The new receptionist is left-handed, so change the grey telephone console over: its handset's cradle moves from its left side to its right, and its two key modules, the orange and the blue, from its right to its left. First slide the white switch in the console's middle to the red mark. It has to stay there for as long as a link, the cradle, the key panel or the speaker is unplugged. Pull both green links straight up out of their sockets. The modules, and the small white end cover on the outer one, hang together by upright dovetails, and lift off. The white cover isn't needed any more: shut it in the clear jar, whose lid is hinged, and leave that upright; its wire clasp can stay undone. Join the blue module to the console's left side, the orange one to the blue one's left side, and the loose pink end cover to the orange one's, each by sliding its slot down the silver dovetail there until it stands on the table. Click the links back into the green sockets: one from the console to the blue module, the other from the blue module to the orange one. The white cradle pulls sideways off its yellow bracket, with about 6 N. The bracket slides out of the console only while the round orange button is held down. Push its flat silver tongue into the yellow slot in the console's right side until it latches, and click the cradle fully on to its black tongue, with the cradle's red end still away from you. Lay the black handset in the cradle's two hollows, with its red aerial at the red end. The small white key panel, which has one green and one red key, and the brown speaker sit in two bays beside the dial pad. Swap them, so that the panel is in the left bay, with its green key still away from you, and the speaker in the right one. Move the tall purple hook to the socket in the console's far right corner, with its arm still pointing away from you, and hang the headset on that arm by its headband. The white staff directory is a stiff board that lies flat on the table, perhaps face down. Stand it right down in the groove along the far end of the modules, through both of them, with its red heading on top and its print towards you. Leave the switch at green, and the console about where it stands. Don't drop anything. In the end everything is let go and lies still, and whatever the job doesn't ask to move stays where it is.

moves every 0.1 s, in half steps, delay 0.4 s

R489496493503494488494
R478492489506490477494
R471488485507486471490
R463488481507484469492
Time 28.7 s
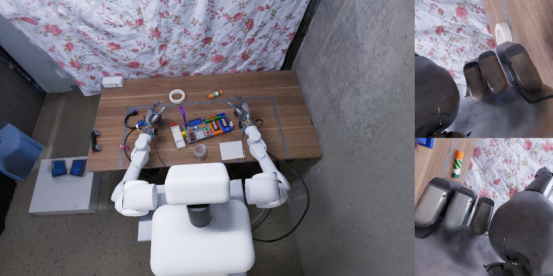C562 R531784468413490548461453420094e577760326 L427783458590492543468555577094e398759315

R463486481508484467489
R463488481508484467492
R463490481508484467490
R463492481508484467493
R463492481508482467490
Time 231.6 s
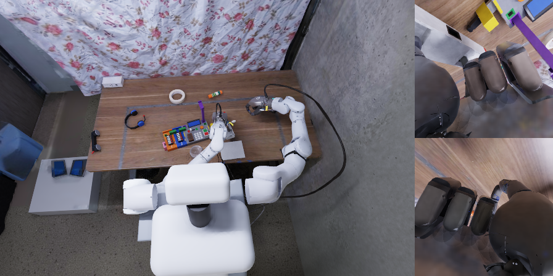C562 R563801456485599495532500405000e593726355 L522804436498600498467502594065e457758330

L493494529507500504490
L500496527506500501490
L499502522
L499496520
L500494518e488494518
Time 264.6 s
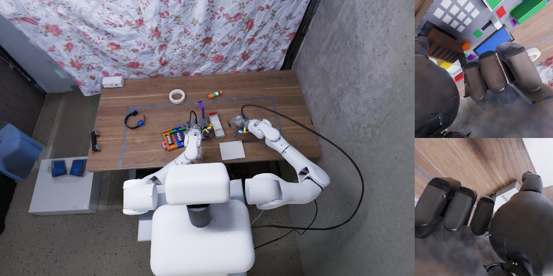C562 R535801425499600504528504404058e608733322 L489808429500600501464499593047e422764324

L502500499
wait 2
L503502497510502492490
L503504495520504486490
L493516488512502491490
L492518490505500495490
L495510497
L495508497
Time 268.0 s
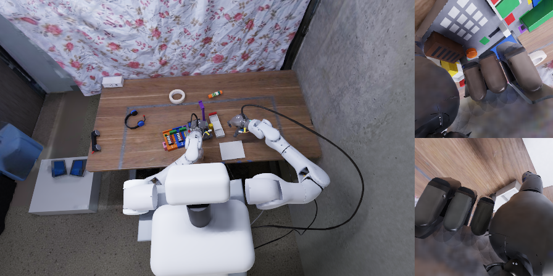C562 R535801425499600504528504404058e608733322 L490813428500600500465500594059e422765323

L429482520514500503480
L440494512509500504495
L446500510507500504485
L450504511510500502484
L450506511507500504500
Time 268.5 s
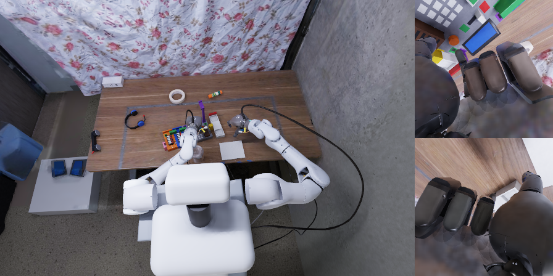C562 R535801425499600504528504404058e608733322 L482802430499600506466494594027e415763323

L466504506503500503500
L475506509504500501495
L480512506504500501495
L481516504
L485514503502500500500
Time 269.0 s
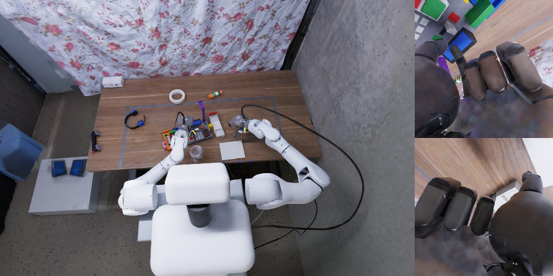C562 R535801425499600504528504404058e608733322 L469803432496599513467486593005e407762318

L486510505
L485512503501498502500
L485510503
L489510504
L491506502
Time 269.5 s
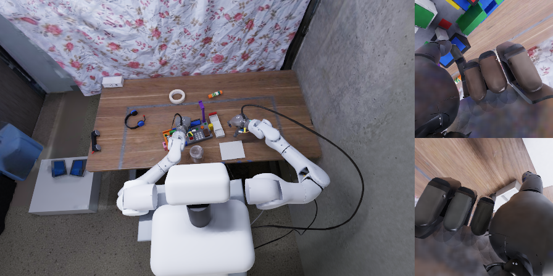C562 R535801425499600504528504404058e608733322 L466806433495599515467484593000e405762316

L493500503
L497498503
hold
hold
hold
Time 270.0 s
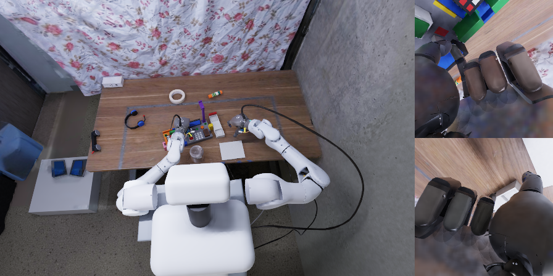C562 R535801425499600504528504404058e608733322 L464808434494599516467483593000e404762315

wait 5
L500518500502500500500
L500538500
L507542496
L515530497
L524512504
L526506504
L520506501
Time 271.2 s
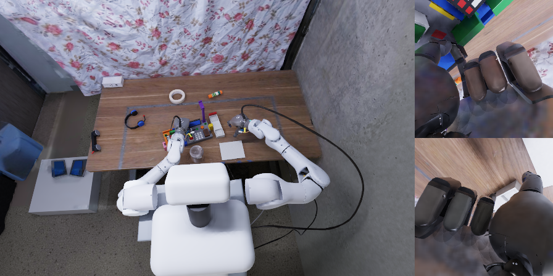C562 R535801425499600504528504404058e608733322 L463812435494598517466482592000e405762315

L516506500
L515504499
L516504500
L514502501
L514502501
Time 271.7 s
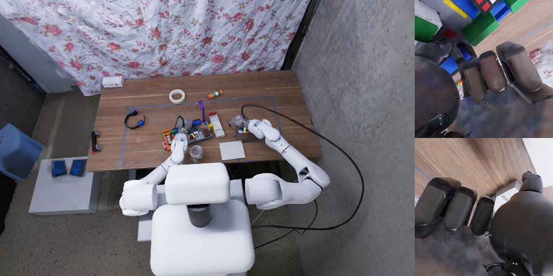C562 R535801425499600504528504404058e608733322 L467814436494598517466482592000e409763316

L514502501
L510500500
L506500499
L505500497
L505500497
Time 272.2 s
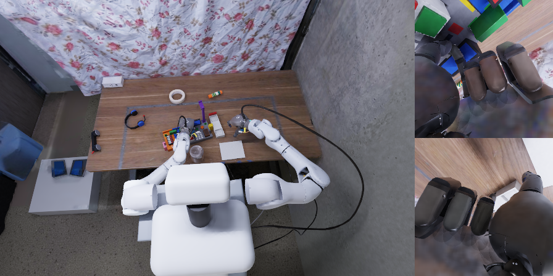C562 R535801425499600504528504404058e608733322 L470814437494598517466482592000e411764318

L505500497
L505500497
L505500497
L504500499
L504500499
R478482487500498500506 L499488498
R456466475498494500506 L493476494
R453462474500494500500 L488472497
R450466476502494500509 L477474501500500500514
R441472470502492500509 L464474504500498500506
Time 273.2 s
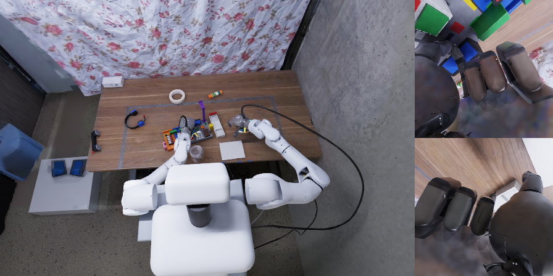C562 R534800425499600504528504404060e608733322 L471814437494598517466482593000e412764318

R434474466500490502505 L460472505
R455482475500494502500 L470482503
R454490477502494500509 L458482504500494500505
R444498468500494500509 L439476504499492498505
R428498458498490501500 L424468507500492498500
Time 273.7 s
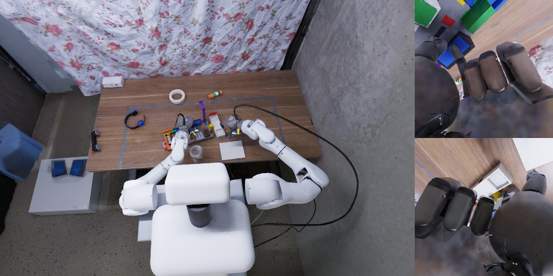C562 R523793417499600503534503406071e607734322 L468808436495599516467483593005e408762318

R449498472500494502500 L443476507502494500500
R451496474500494502508 L443480505500494500505
R442498466500492500508 L436478503498492500505
R428498458500490502500 L420470508500490500500
R449498472500494502500 L445478506500494500500
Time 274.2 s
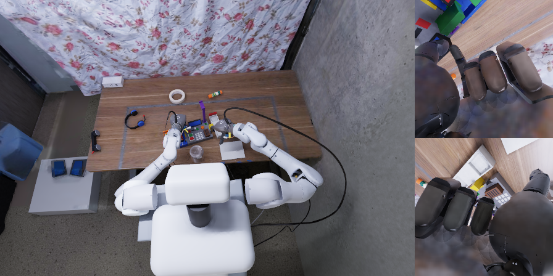C562 R510792410499600503539503408079e604739324 L458802436496599516464484592003e401760316

R451500472500494502506 L442484503500492500500
R442502468500492500506 L432488500499488498500
R428504456498490501500 L416484501499484498500
R450502470500494502500 L440488502500490500500
R455506473500494502500 L440494500500486498506
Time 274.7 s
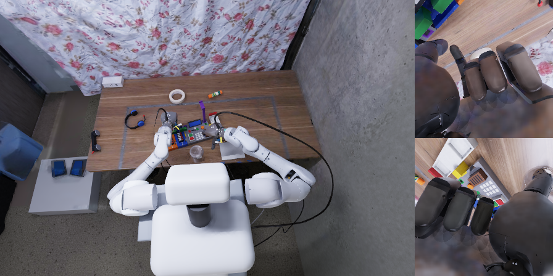C562 R498792403499600503544503410088e598744326 L446797437496599514459485590004e395757314

R451514472500494500500 L429500496497480495506
R442516466498492500500 L415500496497476495500
R463510475 L443498499499484498500
R484502490 L443502497499486498500
L429506496497480495500
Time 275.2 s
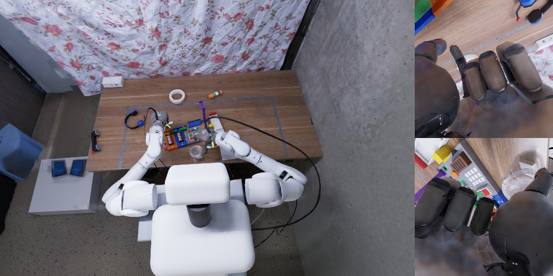C562 R486793396499600503549503413091e592750327 L432795436498599512450488586008e391755310

L411506495497476495500
L441504496499484498500
L441504496499484498506
L429506496497480495506
L413508494497476495500
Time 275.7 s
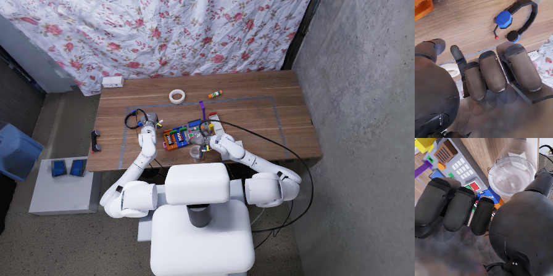C562 R480795392499600502551502414091e588753328 L417796435501599510437493577009e389755308

L443504497499486498500
L444504495499486498500e488492497
L430504494497480495500
L411504493497476495500
L441502496499484498500
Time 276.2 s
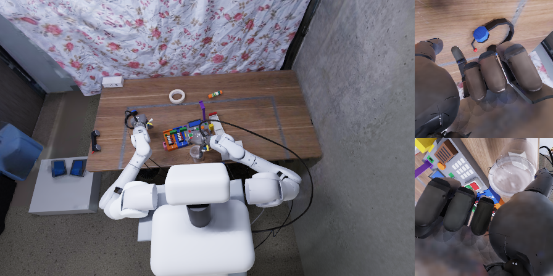C562 R480795392499600502551502414091e588753328 L402797434503600508426497567014e388754306

L441502496499484498505
L432506494497480495505
L413502494497476495500
L443498497499484498500
L443500497499484498500
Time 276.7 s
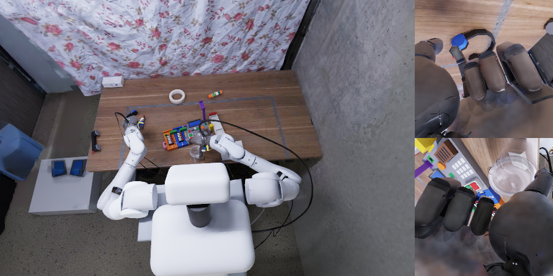C562 R480795392499600502551502414091e588753328 L389799432507600506417502556015e387753306

L431504496499480496500
L415502494497476493500
L443498497499484496500
L441498496500484498506
L430504494499480496506
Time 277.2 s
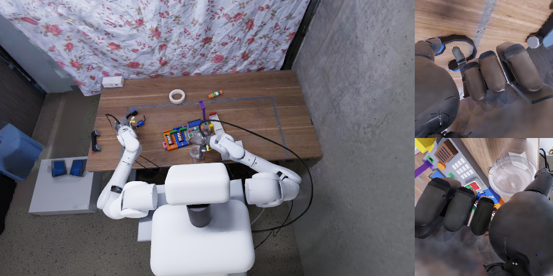C562 R480795392499600502551502414091e588753328 L375801431510599505410507544018e387753307

L415504492497476495500
L443498497499484498500
L445498497499484496500
L432502494497480493500
L414502492497476495500
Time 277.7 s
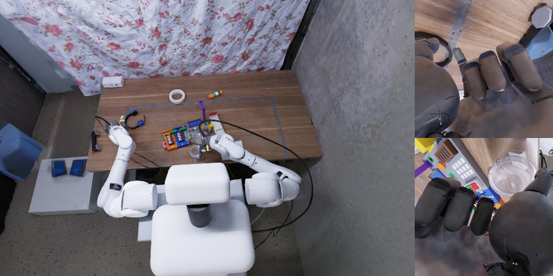C562 R480795392499600502551502414091e588753328 L360802429513599505405511529023e386752310

L443498497499484498500
L446498495499484496505
L432502494499480494505
L416502490497476495500
L444498495499484498500
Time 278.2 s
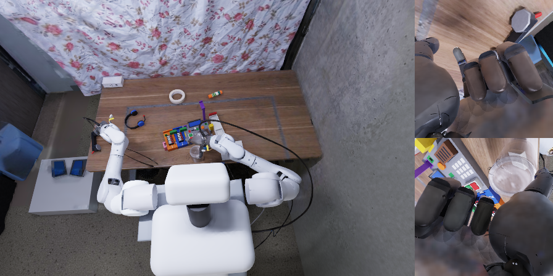C562 R480795392499600502551502414091e588753328 L346804428517599505402516515023e386750315

L447500491499484496500
L434508484497480493500
L423508480497476493500
L427510477497474493500
L437512473497474493500
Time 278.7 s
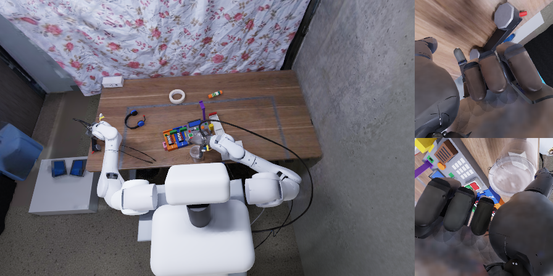C562 R480795392499600502551502414091e588753328 L333805427520598505402520501027e385747322

L446510475497476493500
L461506483499482496500
L469504484500486498500
L473506483499488496500
L475508484499488496500
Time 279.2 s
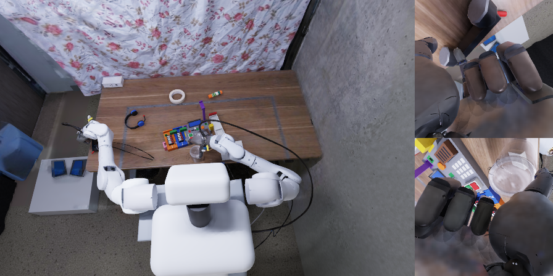C562 R480795392499600502551502414091e588753328 L317809421525597506405525481027e385743329

L478504489500490498500
L482502490500492498500
L482502490499492498500
L482502490499492498500
L484502490500494498500
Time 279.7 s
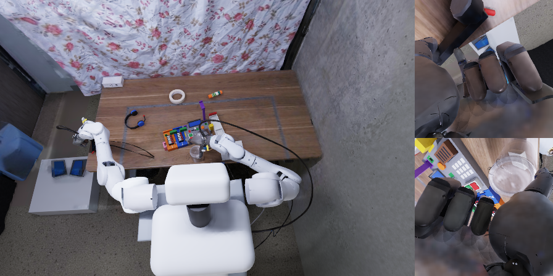C562 R480795392499600502551502414091e588753328 L311811418526596508408528472027e385740334

L488504491
L489502493
L493500494
L495498497
L495498497
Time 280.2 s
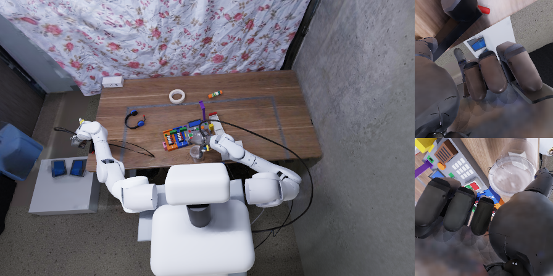C562 R480795392499600502551502414091e588753328 L308812417528596508410529467027e386738337

L495498497
L497498497
L497498497
hold
hold
hold
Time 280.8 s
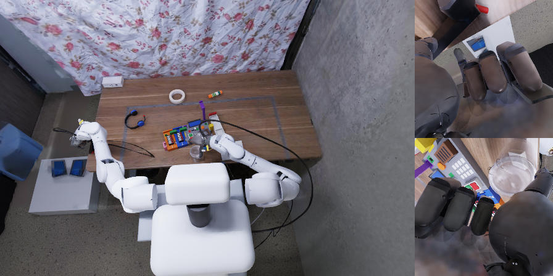C562 R480795392499600502551502414091e588753328 L307812416528596509410529467027e385738337

hold
R500516500
R500526500
R501532496
R501528494
R501516494
R501514496
R500516498
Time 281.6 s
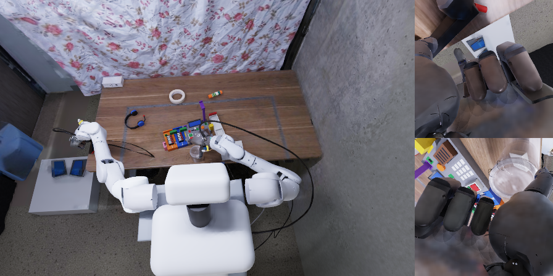C562 R480798393499600503551503414091e588753327 L307812416528596509410529467027e385738336

R501518496
R501518494
R501516496
R501514496
R501508496
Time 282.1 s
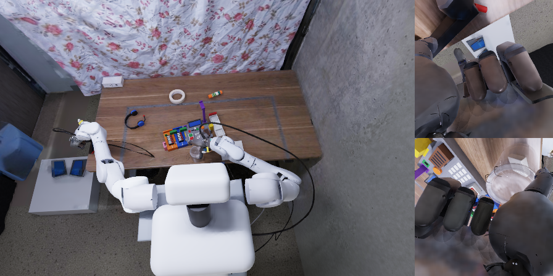C562 R480802393499600503551503414091e588754326 L307812416528596509410529467027e385738336

R499504496
R499502496500500502460
R499502496500500502460
R502502499500500500460
R502502499500500500460
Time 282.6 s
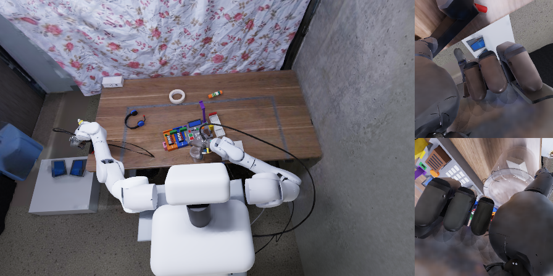C562 R480804393499600502551503414091e588754326 L307812416528596509410529467027e385738336

R502502499500500500460
hold
hold
hold
hold
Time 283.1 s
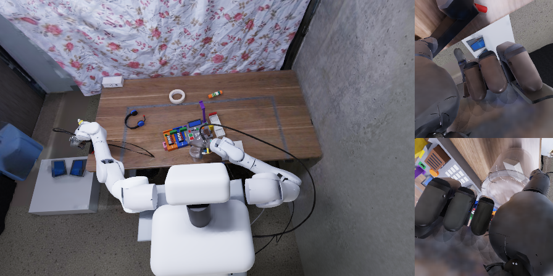C562 R480804392498600503551503414080e588754325 L307812416528596509410529467027e385738336

R508502502
R515502506
R520502509
R520502509
R517500508
R515500508
R517500508
R517500508
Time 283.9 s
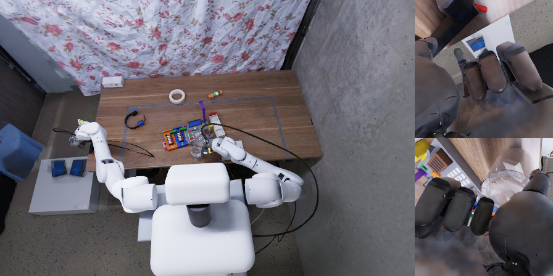C562 R482804393498600502551503414080e590753325 L307812416528596509410529467027e385738336

R511500507
R503500505
R501500504500500500517
R501500504500500500517
R501500504500500500512
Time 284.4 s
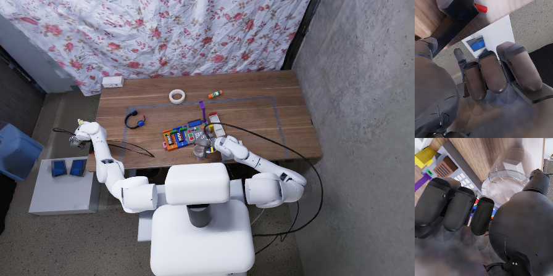C562 R486804394498600502551503414080e592751325 L307812416528596509410529467027e385738336

R497496503
R497496503
R498496501
hold
hold
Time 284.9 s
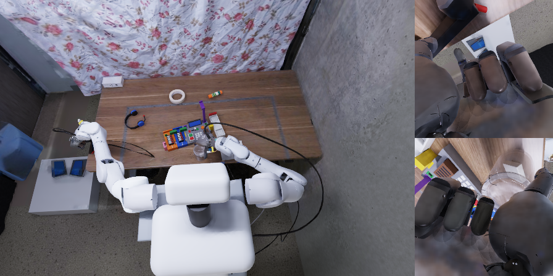C562 R486805394499600502551502414091e593751325 L307812416528596509410529467027e385738336

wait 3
R500482500 L505516497497498503500
R500470500 L510530494497498505500
R501468504 L515534495497500505500
R503474505 L511524496
R503478503 L506514499
R503482503 L502510500
R503484503 L502510500
R503486503 L503510503
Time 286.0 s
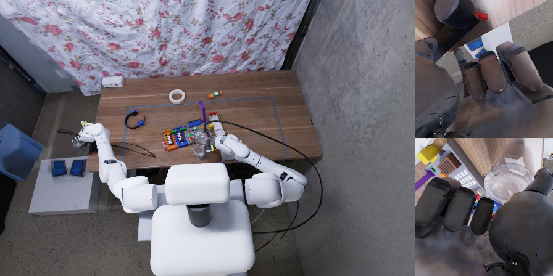C562 R486799394498600502552503414091e593750326 L308816415524597508410526465028e387740337

R503486503 L505508503
R503492503 L505508503
R503498503 L505508503
L503506503
L503502503
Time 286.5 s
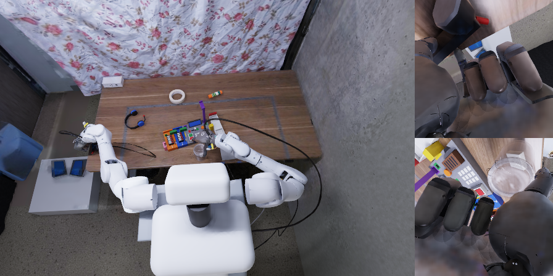C562 R486795394498600502552503414091e593749327 L309819415524597507410525465028e388740337

L501500502500500498471
L501502502500500498471
L501502502500500500486
L502502500500500500486
L502502500500500500486
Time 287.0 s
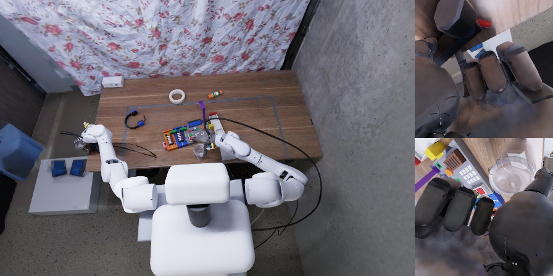C562 R486794395498600502552503414091e593749327 L309820415524597507410525465022e389741338

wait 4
L506482501
L510464500
L512442503
L520430503
L518450504
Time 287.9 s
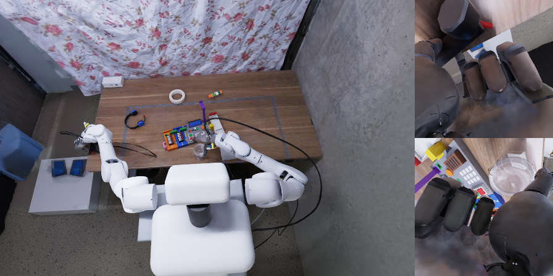C562 R486794395498600502551503414091e593749327 L310820415525597507410526465017e389740337

L531466501506516499490
L553470494512528495490
L535478490509520498490
L536482488509520498490
L555478492512528493490e500526430
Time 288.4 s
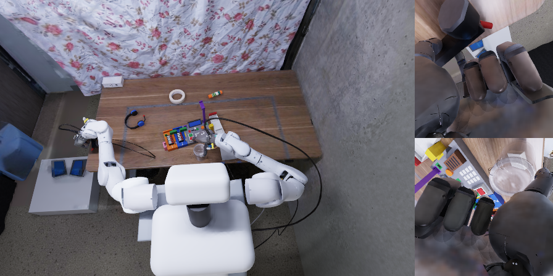C562 R486794395498600502551503414092e593749327 L316808416526596508410527467017e386742332

L539480491509522496490e502522447
L539482491510520494490
L555476492512526493490
L543482492509520496490
L541482491509520496490
